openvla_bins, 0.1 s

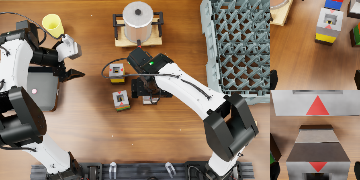R 58 12 850, 1 29 96, 100 -2 0, 91. L -201 -96 814, 69 7 72, 24 91 -32, 92. Camera 898, -1 -30 -95

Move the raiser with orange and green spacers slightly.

128 125 120 128 128 128 252 123 128 126 125 128 125 252
